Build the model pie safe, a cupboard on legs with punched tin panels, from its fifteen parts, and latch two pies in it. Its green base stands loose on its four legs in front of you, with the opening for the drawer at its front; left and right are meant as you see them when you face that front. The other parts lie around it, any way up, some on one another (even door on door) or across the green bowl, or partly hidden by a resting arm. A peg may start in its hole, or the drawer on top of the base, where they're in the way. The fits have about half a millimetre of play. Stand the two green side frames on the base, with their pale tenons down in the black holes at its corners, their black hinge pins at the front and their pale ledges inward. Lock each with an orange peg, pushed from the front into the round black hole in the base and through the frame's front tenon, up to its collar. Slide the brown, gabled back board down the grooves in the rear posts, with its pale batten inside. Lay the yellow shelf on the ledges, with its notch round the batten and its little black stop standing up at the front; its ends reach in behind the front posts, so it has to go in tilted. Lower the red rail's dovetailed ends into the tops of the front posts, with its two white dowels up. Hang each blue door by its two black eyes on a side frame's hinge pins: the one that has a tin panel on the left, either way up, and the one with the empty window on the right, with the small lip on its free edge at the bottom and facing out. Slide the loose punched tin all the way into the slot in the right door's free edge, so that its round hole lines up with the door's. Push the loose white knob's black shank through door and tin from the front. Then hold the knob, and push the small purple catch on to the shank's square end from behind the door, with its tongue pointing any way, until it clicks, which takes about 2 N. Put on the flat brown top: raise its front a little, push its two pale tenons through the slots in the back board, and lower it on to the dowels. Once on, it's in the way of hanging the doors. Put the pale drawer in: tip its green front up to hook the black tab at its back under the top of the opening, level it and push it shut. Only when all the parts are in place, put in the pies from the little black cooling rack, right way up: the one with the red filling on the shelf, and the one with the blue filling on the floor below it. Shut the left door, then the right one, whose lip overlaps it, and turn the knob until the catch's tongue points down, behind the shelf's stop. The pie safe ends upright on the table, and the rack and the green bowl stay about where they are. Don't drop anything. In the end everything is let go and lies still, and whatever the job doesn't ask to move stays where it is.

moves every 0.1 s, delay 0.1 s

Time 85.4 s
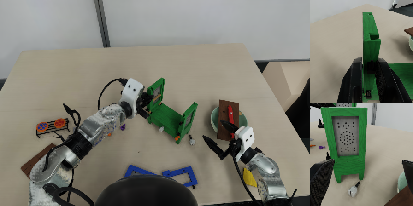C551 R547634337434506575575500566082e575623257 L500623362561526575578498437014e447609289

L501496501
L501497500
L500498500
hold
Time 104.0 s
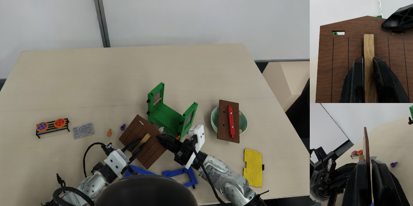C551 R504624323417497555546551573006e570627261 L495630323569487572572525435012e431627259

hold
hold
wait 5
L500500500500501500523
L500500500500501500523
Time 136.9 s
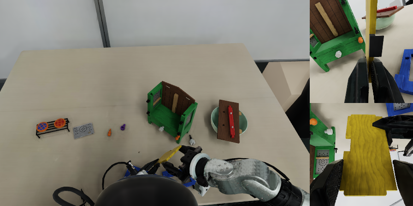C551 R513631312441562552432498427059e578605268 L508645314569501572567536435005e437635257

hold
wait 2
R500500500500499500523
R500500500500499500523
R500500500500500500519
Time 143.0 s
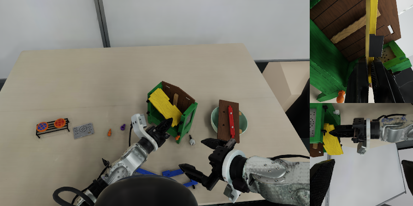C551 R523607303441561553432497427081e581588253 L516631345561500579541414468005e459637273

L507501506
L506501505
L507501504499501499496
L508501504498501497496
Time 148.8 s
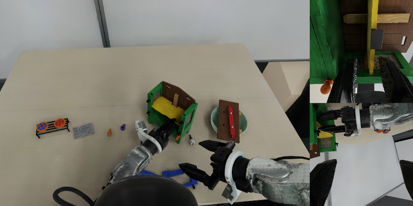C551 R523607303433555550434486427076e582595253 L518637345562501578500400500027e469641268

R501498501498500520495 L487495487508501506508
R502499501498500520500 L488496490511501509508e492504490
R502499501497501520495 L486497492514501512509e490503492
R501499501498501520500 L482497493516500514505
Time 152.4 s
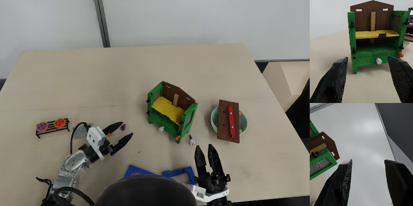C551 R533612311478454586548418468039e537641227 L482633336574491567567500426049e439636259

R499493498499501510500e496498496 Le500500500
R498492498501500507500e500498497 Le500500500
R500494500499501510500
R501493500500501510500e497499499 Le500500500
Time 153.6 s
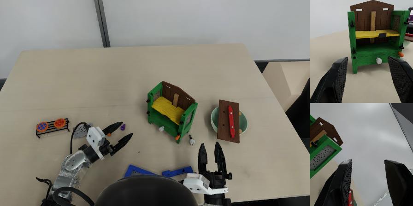C551 R538616315498463593566430474039e536641226 L482633336574491567567500426049e439636259

R503497503500502511500
R503495502501501510500e499501503 Le500500500
R507499506499503514500
R503498503499502510500e499502504 Le500500500
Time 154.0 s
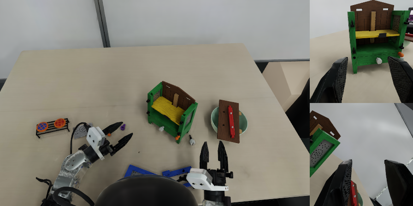C551 R541618317505466594571435473039e536641227 L482633336574491567567500426049e439636259

R500496501500501508500e502501502 Le500500500
R501497503499501510500
R501495502500501510500e498501504 Le501500500
R499494500501500507500e501501502 Le500500500
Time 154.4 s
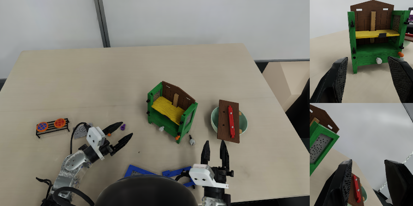C551 R543620319512471595576441473039e537642229 L482634336574491567567500426049e439636259

R502496502500501510500
R501495502501501510500e498502505 Le501500500
R504497504498503514500
R501495502499501510500e497502505 Le500500500
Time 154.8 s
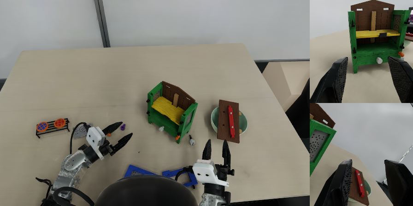C551 R546621320517476596580447472039e536642231 L482634336574491567567500426049e439636259

R498493500500500507500e502501503 Le500500500
R500496502498500510500
R499495502500501510500e497502506 Le500500500
R498494500501500507500e501501504 Le500500500
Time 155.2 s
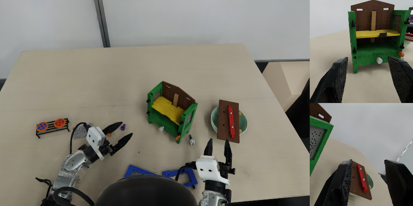C551 R547622321522483596584453472039e537643233 L482634336574491567567500426049e439636259

R500496501498500509500
R499494501499500509500e498502508 Le500500500
R502497503496501514500
R499497502498500509500e498502510 Le500500500
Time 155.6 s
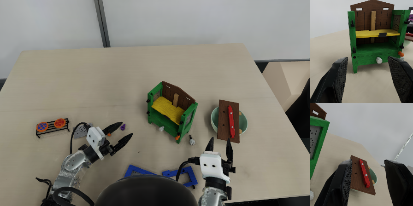C551 R549623322525489596587459472039e536644235 L482634336574491567567500426049e439636259

R498494500500500507500e502501506 Le500500500
R500497501497500509500
R498495502498499509500e499502512 Le500500500
R500498503495500513500
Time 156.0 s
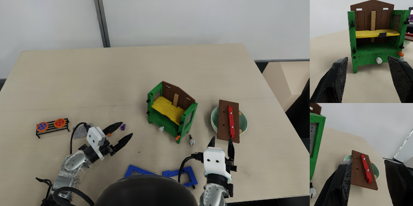C551 R550624324528497596589465473039e536644240 L482634336574491567567500426049e439636259

R503501504491500515500
R505502505488500518500
R507506503486500517500
R507509502485499517500
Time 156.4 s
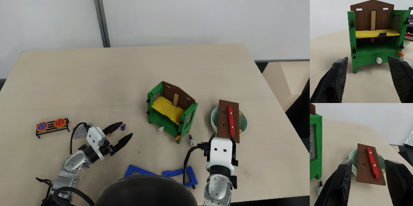C551 R551625327527513595595477477039e536645251 L482634336574491567567500426049e439636259

R507510502484498517500
R508510502483498517500
R510511502482498516500
R509506499488501508500e497488523 Le500500500
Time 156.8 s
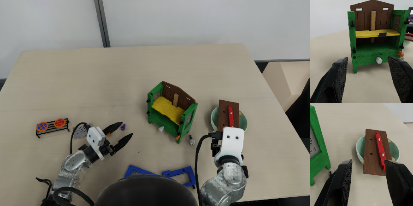C551 R554628329517537592599493485039e537641267 L482634336574491567567500426049e439636259

R505503497495502503500
R497498499
R495495501
R494494501
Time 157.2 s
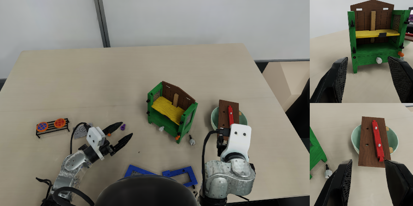C551 R557631329517546587598496482039e537638272 L482634336574491567567500426049e439636259

R494494501502498499500
R495494501
R497496501
R498497501
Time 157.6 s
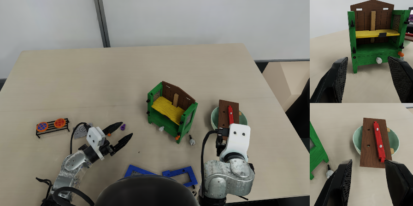C551 R556630329517545588598496483039e536638272 L482634336574491567567500426049e439636259

R498499501
hold
hold
hold
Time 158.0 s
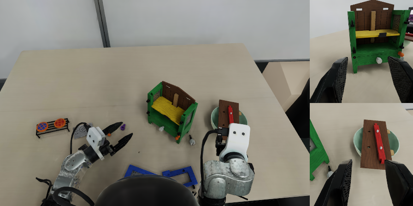C551 R556629329517544588599496483039e536638272 L482634336574491567567500426049e439636259

hold
R510507508499500501500
R521514516 L499499500
R518513515499498502500
R517515516499498503500
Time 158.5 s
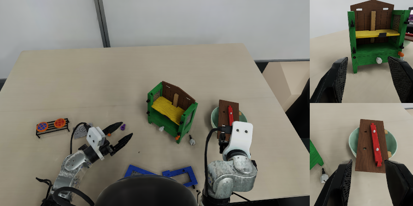C551 R559632332517545588599496483039e537638272 L482634335574491567567500426049e439636259

R519514515498499502500e495496507
R518514516498499502500e496495508
R513510511
R510509509498499501500
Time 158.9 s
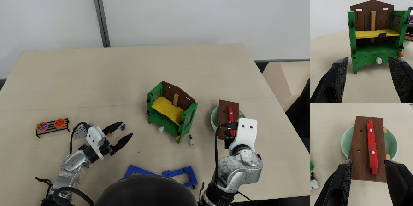C551 R565637337514547587599498485039e536637274 L482633336574491567567500426049e439636259

R508507509
R506507509
R505506507
R504504507
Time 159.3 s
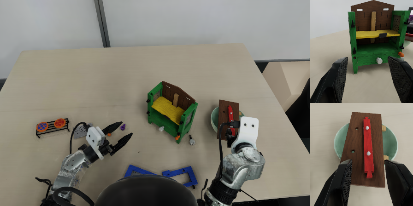C551 R568640340513549586599499486039e537637275 L481633336574491567567500426049e439636259

R503503507500499501500
R503503507
R504503506
R502501505
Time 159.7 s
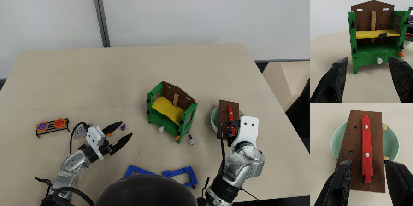C551 R569642342512550586599500486039e537636275 L481633336574491567567500426049e439636259

R501498503
R501497502
R501497502
R500497502
R501497501
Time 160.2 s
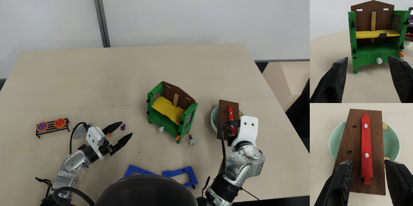C551 R569643342512550586599500486039e537636275 L481633336574491567567500426049e439636259

R500497501
R500498501
hold
hold
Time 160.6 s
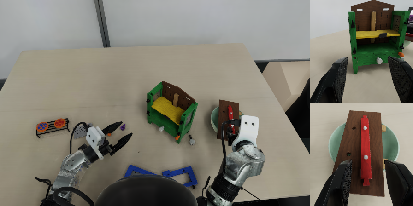C551 R569642343512550586599500486039e537636276 L481633336574491567567500426049e439636259

hold
R500503506
R501506511499500501500
R502508513
R502507508
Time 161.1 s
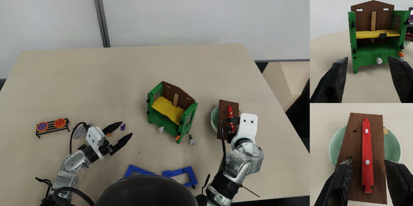C551 R569643345512550586599500487039e537635277 L481633336574491567567500426049e439636259

R502507506
R502505506
R502505507
R502505507
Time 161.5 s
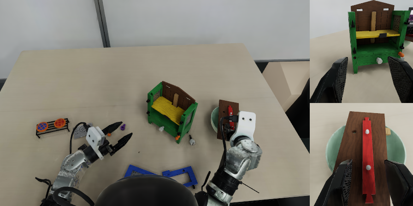C551 R569645348511550586599500487039e537634278 L481633336574491567567500426049e439636259

R502505507
R502504506
R501503504500500500462
R500502502500500500462
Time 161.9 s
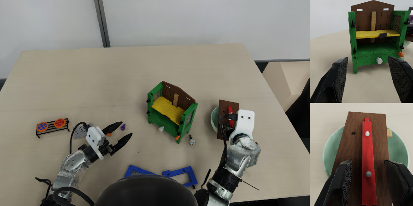C551 R570646350511551586599500487031e538633279 L481633336574491567567500426049e439636259

R501500501500500500477
R500500500501500501487
R500500500501500501487
R500500500500500500487
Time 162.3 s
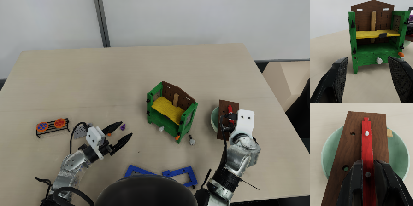C551 R570647351511550586599500487014e538633279 L481633336574491567567500426049e439636259

hold
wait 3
R500494500
R499489500
R502478496500497500490
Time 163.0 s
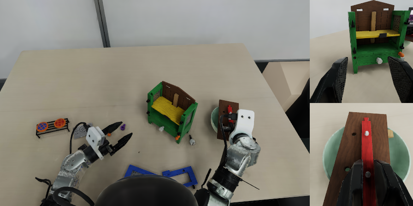C551 R570646351511550586599501487014e539633280 L481633336574491567567500426049e439636259

R505472493500493499490
R504461484500487499490
R499454478499482500490
R492454475499479500490
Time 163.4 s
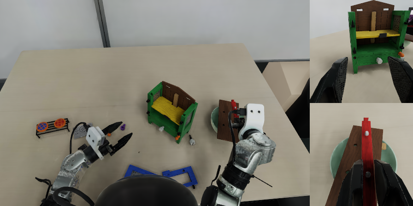C551 R571634348501549587600500499014e546630281 L481633336574491567567500426049e439636259

R484459476498478501490
R474465480499478502490e538479491
R471468483499479501490e537475489
R461476489499478503490
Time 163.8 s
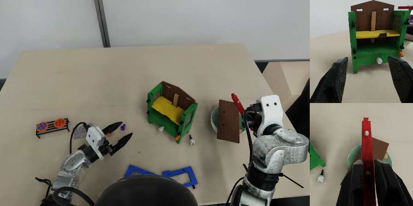C551 R567617340481550585597497524014e560623280 L481633336574491567567500426049e439636259

R458483493498479503490
R468487496499485503490
R471490499500487502490
R467493503500487502490
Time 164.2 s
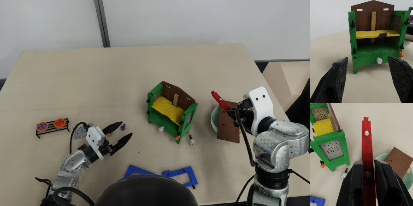C551 R553611338461551577588498547014e565617280 L481633336574491567567500426049e439636259

R464493505500487502490
R464497507500488502490
R465501509499489502490e491496509
R466502510500489501490e492496508
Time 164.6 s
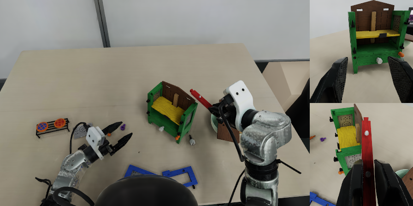C551 R539610339448551569579498561014e562615284 L481633336574491567567500426049e439636259

R466504510500489502490
R466505513500490502490
R470505514500491502490
R480503511501494501490
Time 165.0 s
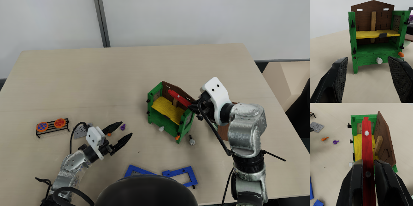C551 R525612342438551559569499573014e557615287 L481633336574491567567500426049e439636259

R486504510501497502490
R489503509501498502490
R489503509
R492502509501499502490
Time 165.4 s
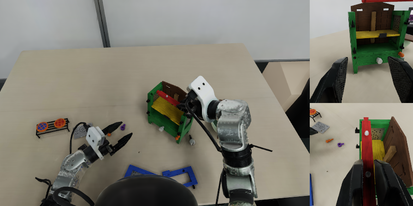C551 R518615345435552555564499577014e552616289 L481633336574491567567500426049e439636259

R494501508e498498502
R497499507e499498501
R495499505500499502490
R495498505
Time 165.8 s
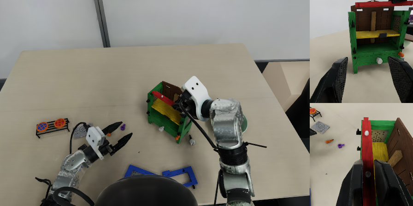C551 R515617347434552554563499578014e551616289 L481633336574491567567500426049e439636259

R495499505501499502490
R497498505
R499496504
R501495503
